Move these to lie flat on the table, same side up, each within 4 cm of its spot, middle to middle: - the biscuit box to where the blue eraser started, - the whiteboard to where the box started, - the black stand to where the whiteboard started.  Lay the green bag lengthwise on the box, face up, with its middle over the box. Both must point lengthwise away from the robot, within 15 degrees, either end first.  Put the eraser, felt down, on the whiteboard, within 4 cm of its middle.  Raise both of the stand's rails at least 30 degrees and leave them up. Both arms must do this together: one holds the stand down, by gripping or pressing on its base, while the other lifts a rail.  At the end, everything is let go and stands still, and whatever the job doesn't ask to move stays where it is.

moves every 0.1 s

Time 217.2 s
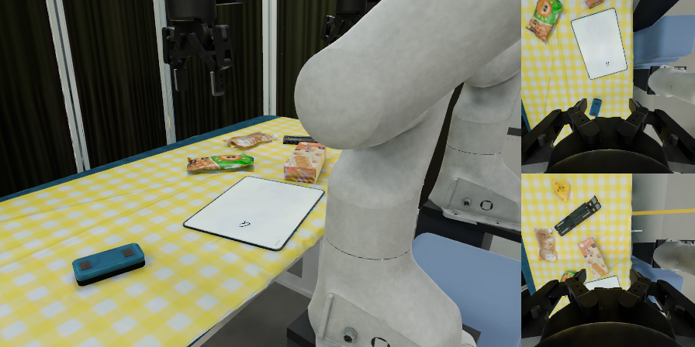C522 R555526511500600504577502436085e645443431 L476530414503600498576497435085e563443338

L491511496500502500500
L483521491500503500500
L477529489500504500500
L478527490501504501500
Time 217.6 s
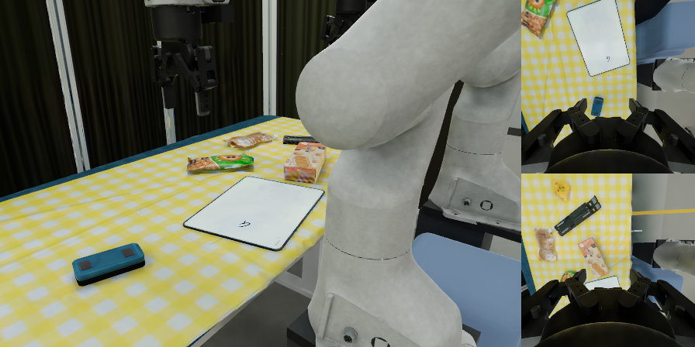C522 R555526511500600504577502436085e645443431 L469538410502600498573497431085e559440341

L479525491501504501500
L479526489500504501500
L478527489500504500500
L478526491500504500500
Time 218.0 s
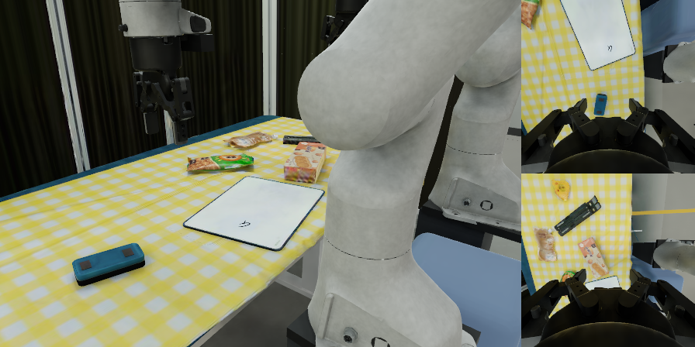C522 R555526511500600504577502436085e645443431 L461549406502600499569498427085e551438347

L478526490500504500500
L478525490500504501500
L479525490501504501500
L478525489501504501500
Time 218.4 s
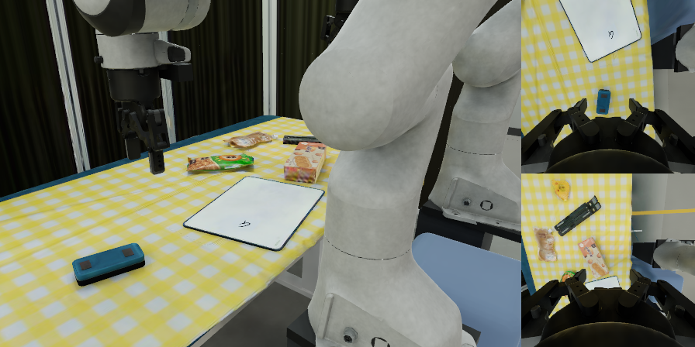C522 R555526511500600504577502436085e645443431 L452559401501600500564499424085e540435353

L478526490500504500500
L478526491500504500500
L478526491500503500500
L479526490501503501500
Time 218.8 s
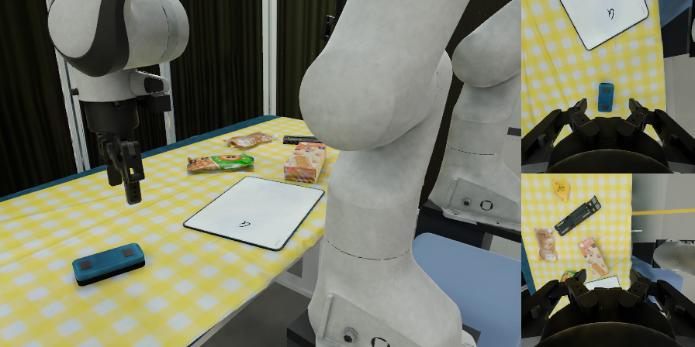C522 R555526511500600504577502436085e645443431 L444570397500600499560499420085e528435360

L487515494
L489513496500502500500
L489512496500503500500
L486517494
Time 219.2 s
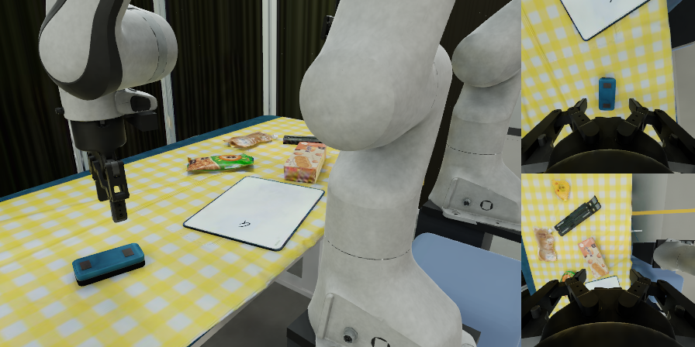C522 R555526511500600504577502436085e645443431 L439576394500600500558500418085e521436364

L491511496
L494506498500502500500
L494506498
L493509496
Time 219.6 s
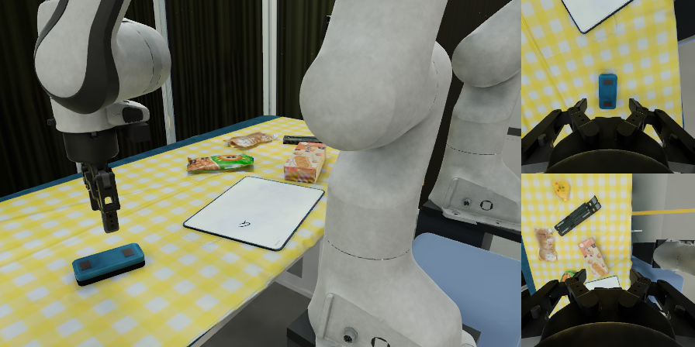C522 R555526511500600504577502436085e645443431 L436580393499600499556500417085e517438367

L493509497501501500500
L495506498
L495505498
L495506498500501500500
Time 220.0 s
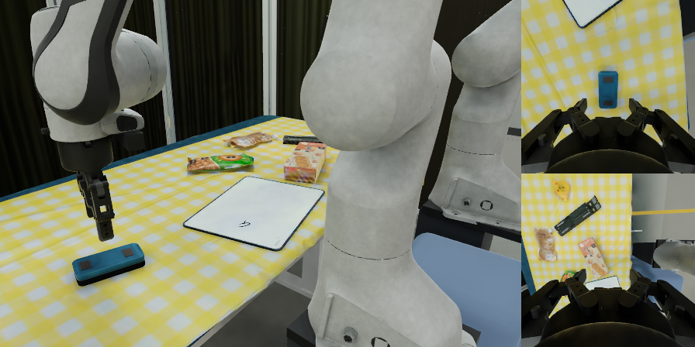C522 R555526511500600504577502436085e645443431 L434582392499600500555501417085e514439369

L494506498
L497504499
hold
hold
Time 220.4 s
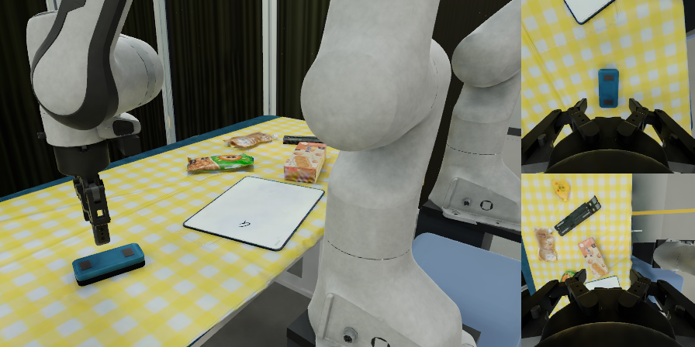C522 R555526511500600504577502436085e645443431 L433583391499600500555501416085e511439371

hold
L501510501
L502521501
L502527500
L501522500
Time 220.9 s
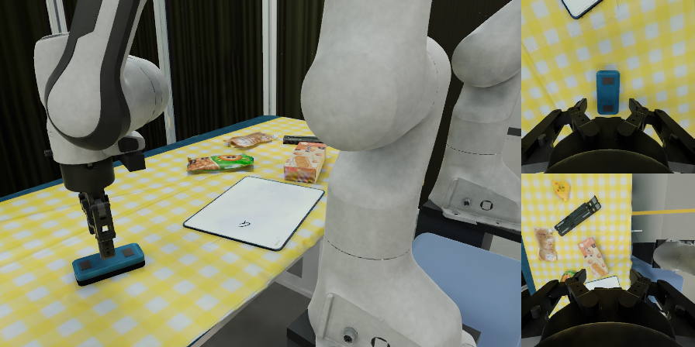C522 R555526511500600504577502436085e645443431 L434591392500600500555500416085e507442374

L500514500
L499507500
L499508500
L499508500
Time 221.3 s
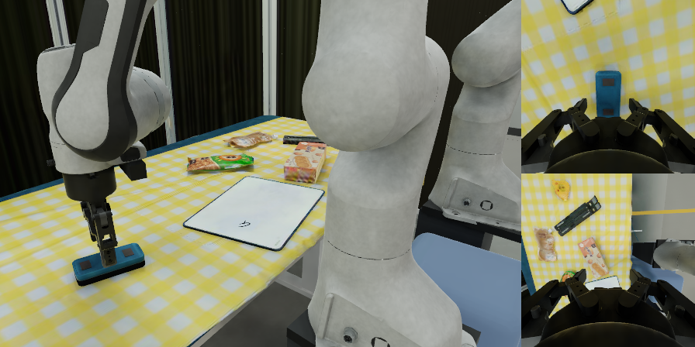C522 R555526511500600504577502436085e645443431 L434595392499600500555501416085e504443376

L499509500
L499509500
L499508501
L499508500
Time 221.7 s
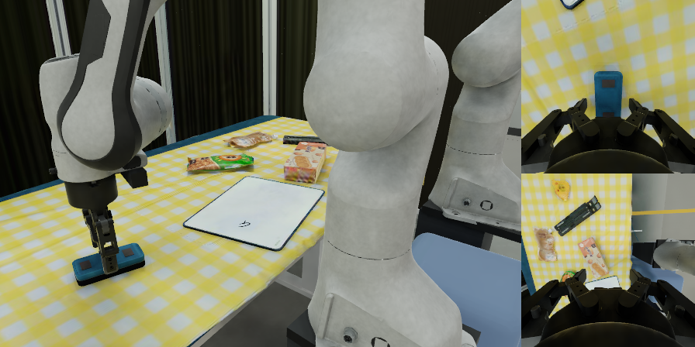C522 R555526511500600504577502436085e645443431 L434598392499600500555501416085e501445378

L499507499
L499503500500500500460
L500501500500500500460
L500500500500500500460
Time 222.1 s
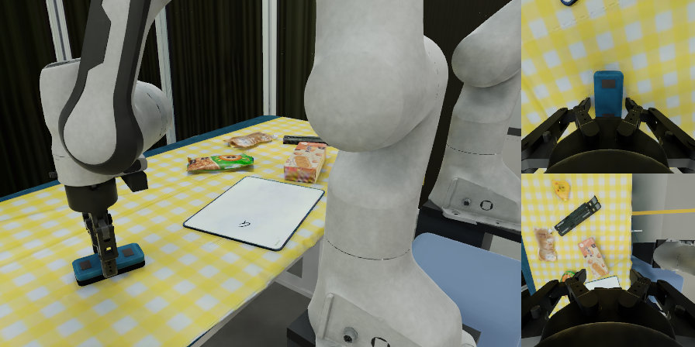C522 R555526511500600504577502436085e645443431 L434599392499600500555501416066e500446378

L500501500500500500460
L500500500500500500460
L500501500500500500460
L500501499500500500460
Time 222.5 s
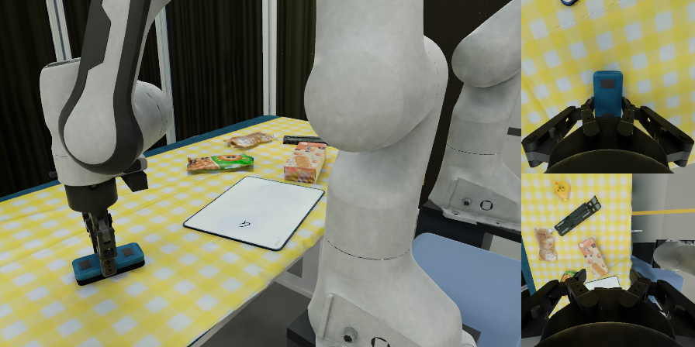C522 R555526511500600504577502436085e645443431 L434599392499600500555501416052e501445378

L500501499500500500460
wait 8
L504483504
L508465507
L518466516
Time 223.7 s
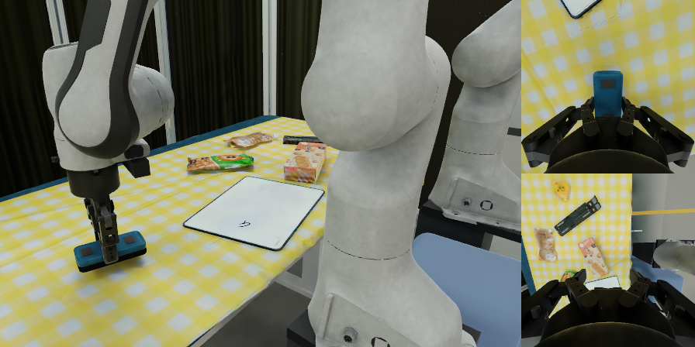C522 R555526511500600504577502436085e645443431 L436591394499600501555501416052e506442376

L524483519
L527502522
L525501524
L524496523
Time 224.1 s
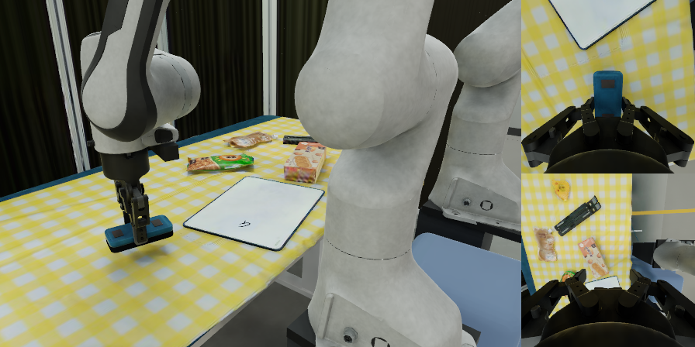C522 R555526511500600504577502436085e645443431 L446590404500600500555501416052e513440374

L524496522
L525498523
L525499523
L525498522
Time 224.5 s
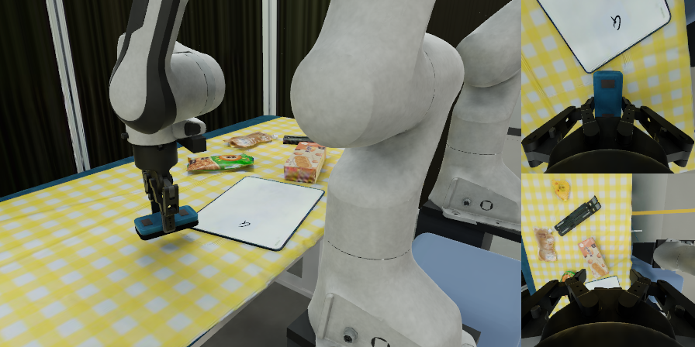C522 R555526511500600504577502436085e645443431 L456590413500600500555501416052e517439375

L525497522
L525497523
L525498523
L525498523
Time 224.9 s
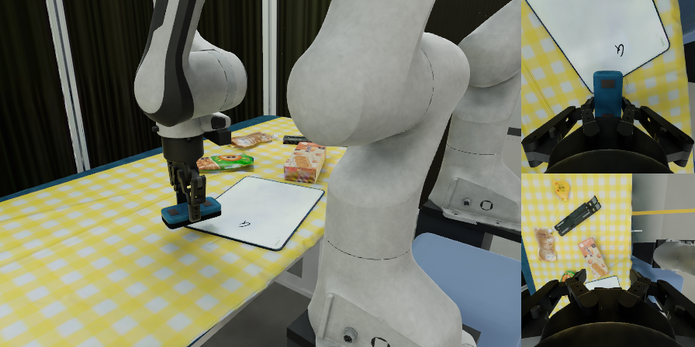C522 R555526511500600504577502436085e645443431 L467589423500600500555501416052e520438376

L525498522
L525498523
L524498522
L524498523
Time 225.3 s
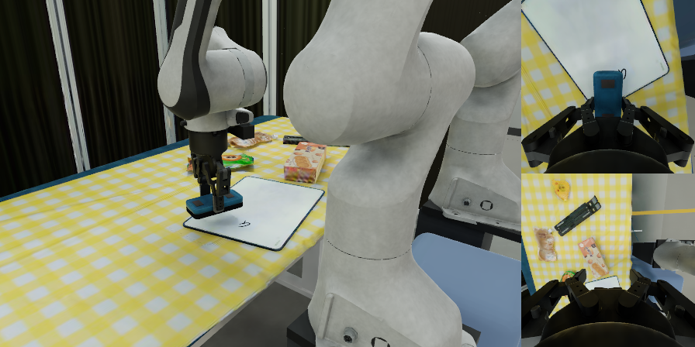C522 R555526511500600504577502436085e645443431 L477589433500600501555501416052e523438378

L524498523
L524498523
L525499523
L524499523
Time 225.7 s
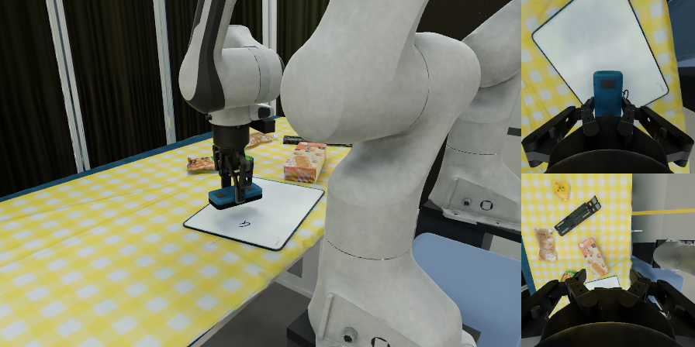C522 R555526511500600504577502436085e645443431 L487589442499600501555501416052e525438380

L524499523
L524499523
L524499523
L514499513
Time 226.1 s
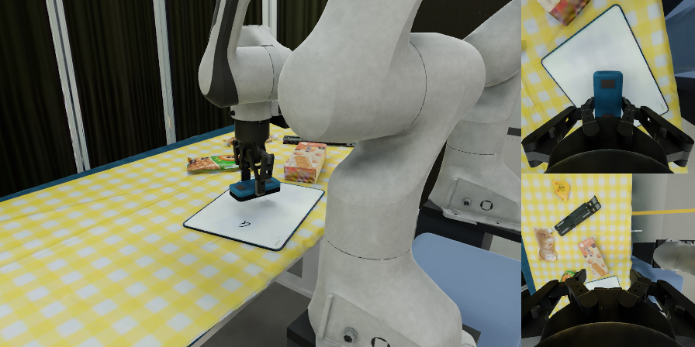C522 R555526511500600504577502436085e645443431 L497589451499600501555501416052e526439384

L511502511
L510504510
L515505515
L509502509
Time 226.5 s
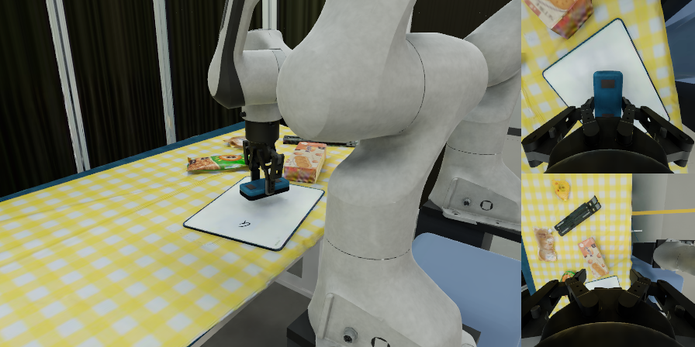C522 R555526511500600504577502436085e645443431 L502591456500600500555501416052e526440388

L501504503
L499508500
L500510501
L500508502
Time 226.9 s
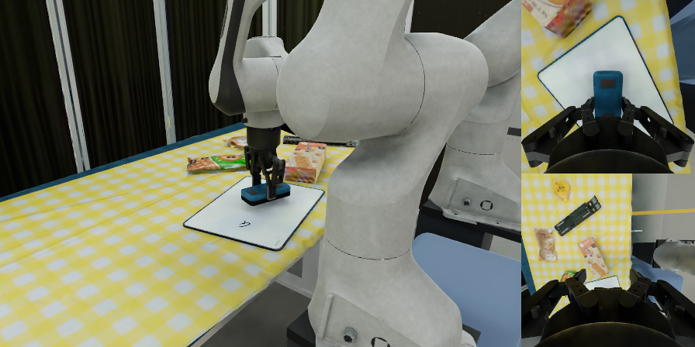C522 R555526511500600504577502436085e645443431 L503595456500600500555500416052e524442391

L500504502
L500505502
L500506502
L499506502
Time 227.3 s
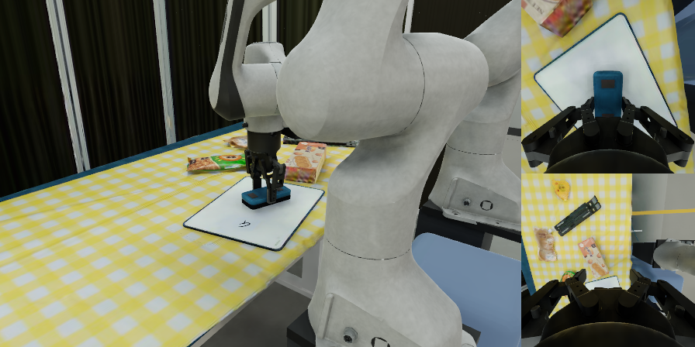C522 R555526511500600504577502436085e645443431 L503597457500600500555500416052e523443394

L499502501
hold
L500498500
L500498500
L500498500
L499498500
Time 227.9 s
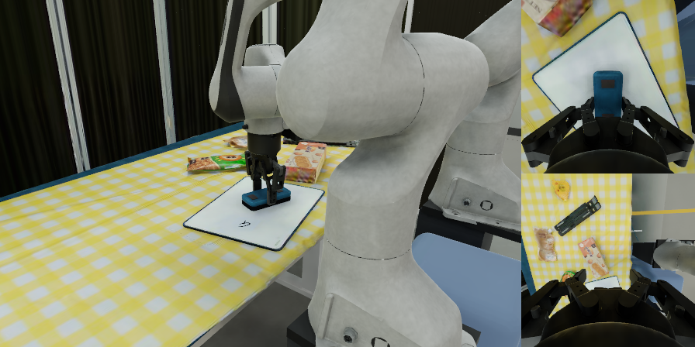C522 R555526511500600504577502436085e645443431 L503598457500600501555501416052e522443395

L499498500
hold
hold
hold
L500498500499500500533
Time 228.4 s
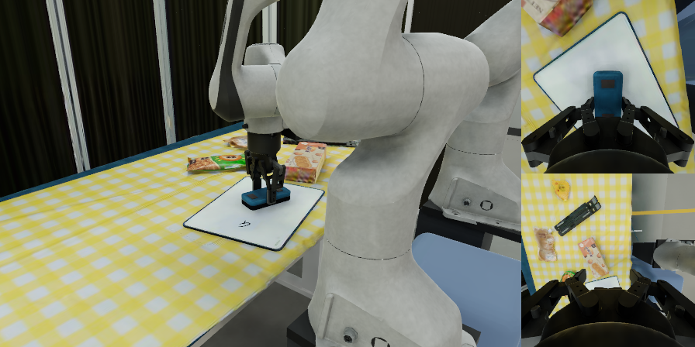C522 R555526511500600504577502436085e645443431 L503598457499600500555501416052e523443394

L500498500499500500533
R500510500500506500500 L500483502500500500533
R499520501500511500500 L500470503500500500524
R498526501500512500500 L501462503500500500515
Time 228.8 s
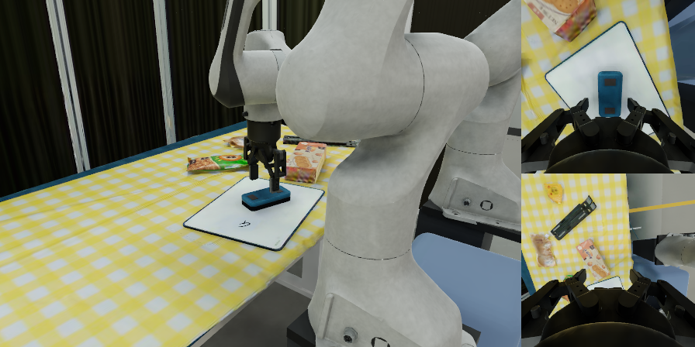C522 R555531511501600503569502428085e643443431 L503589458499600500555501416082e526441389

R496529502500515500500 L504475512500505497506
R497531502500518501500 L506488522501510494500
R497536502500519501500 L507497531501511492500
R497536501500519501500 L506499532500511492500
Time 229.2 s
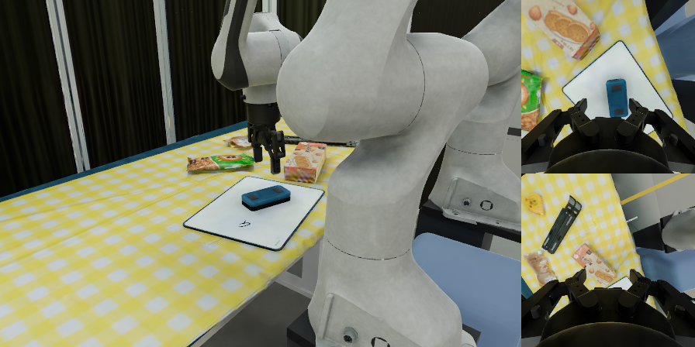C522 R554545511501600502548502412085e637440434 L505583467506600501543498410085e527440388

R497534501500519500500 L507501532500511493500
R497534502500518500500 L507502533501511493500
R497535502499518500500 L507502533501511493500
R497535502500519501500 L506501532501511492500
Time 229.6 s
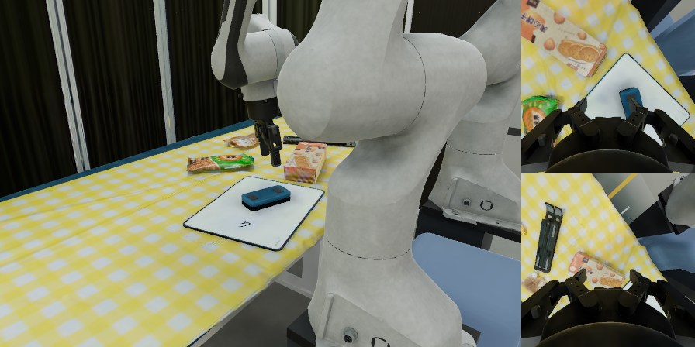C522 R554559512501600501521501402085e628437440 L508584480516599500527496404085e522444396

R497535502500519500500 L506501533501511492500
R497535502500519500500 L507501533501511492500
R496535502500519500500 L507501532500511493500
R496535502500518501500 L507501533501511493500
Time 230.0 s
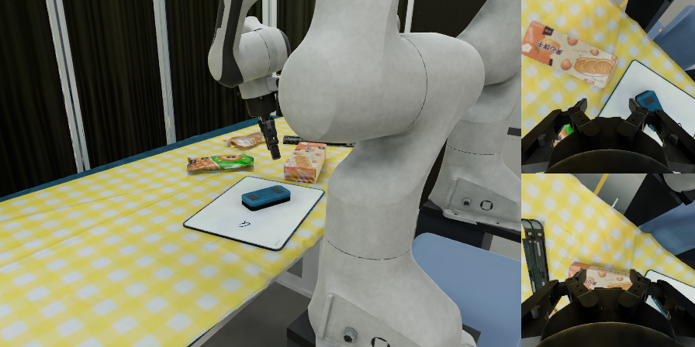C522 R553573512501600500492500400085e617435450 L510584493525597498510495401085e517451405

R497535501500518501500 L506501533501511493500
R497535502500519501500 L506501533501511492500
R498520502500511500500 L507501533500511492500
R498506501 L507500533501511493500
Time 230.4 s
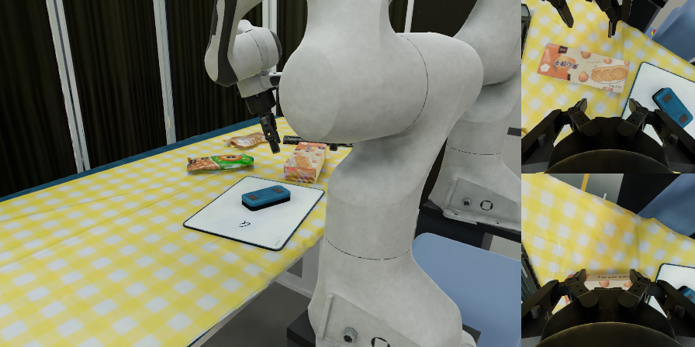C522 R553585513500600500473500404085e608436461 L513584507534594494493496400085e512459413

R498495501 L506501530501510494500
R500498499 L505500525500509494500
L503500520500507495500
L501500513500504497500
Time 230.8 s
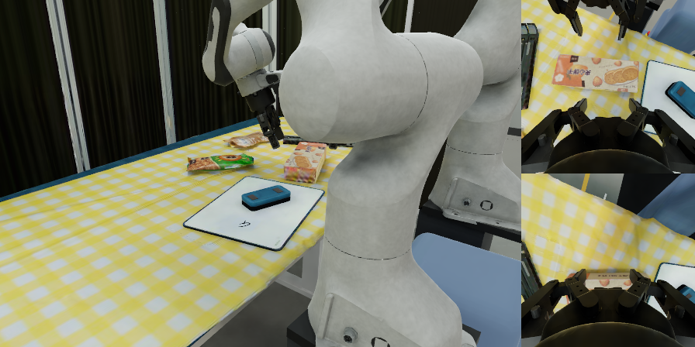C522 R552584513501600500473500404085e608436460 L514584516540591491481498402085e509467420

L502501509501503498500
L503500509501504498500
L503500511500503498500
L502501510500503498500
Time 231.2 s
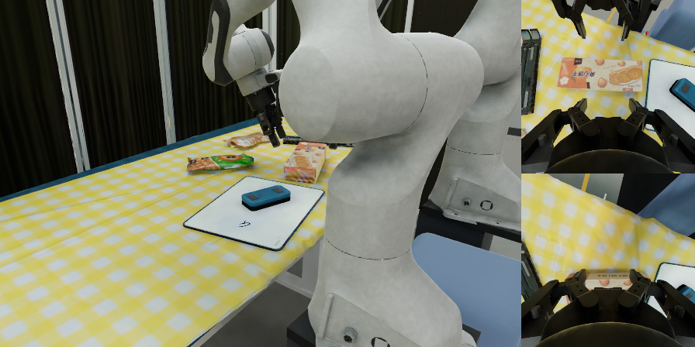C522 R552584513501600500472500404085e608436460 L515584519541591489477499403085e508471422

L501501509500503498500
L501500508500503498500
L501500508500502498500
L502500507501502498500
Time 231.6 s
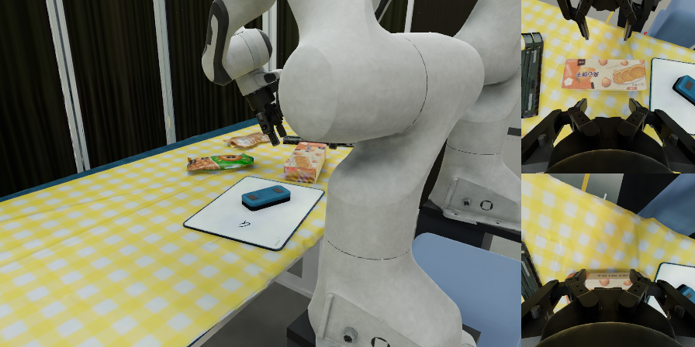C522 R552584513501600500472500404085e608436460 L516584522542590488473500404085e508474424

L501501504
hold
hold
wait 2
R498513503 L506513501
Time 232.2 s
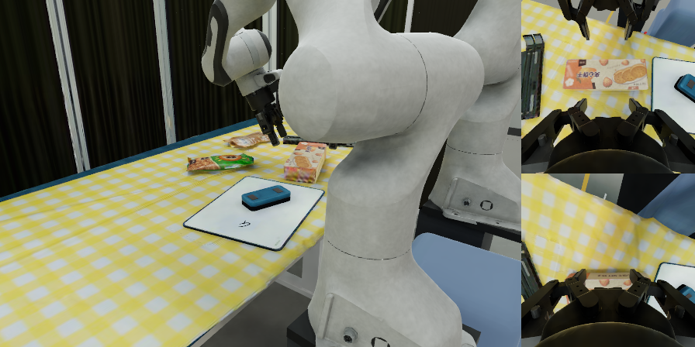C522 R552584513501600500472500404085e608436461 L516585523543589488473500404085e507475425

R496526505 L511524501
R496522505 L509521502
R496517504 L504517501
R498512503 L500513500
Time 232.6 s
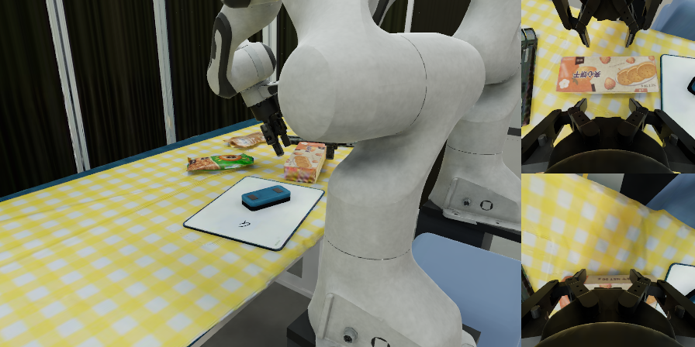C522 R551593514501600500472500404085e602438471 L519593523543589488472500404085e507479427

R499519501 L501518499
R499515503 L502515500
R495507504 L504507500
R492503503 L506503499
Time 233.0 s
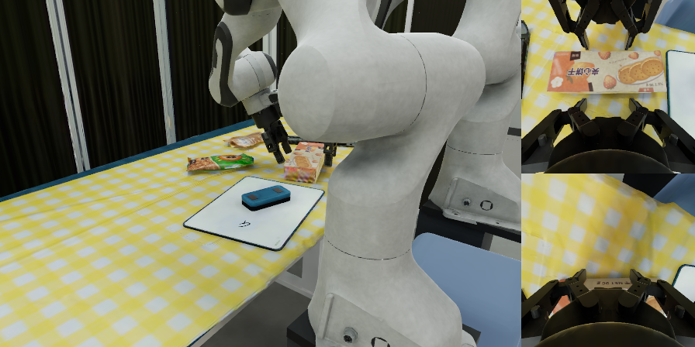C522 R550598515500600500472500404085e599441477 L520598523544589488472500404085e507481428

R492505502 L508506498
R496504502 L505504499
R496501503 L504501499
R495499502 L505499499
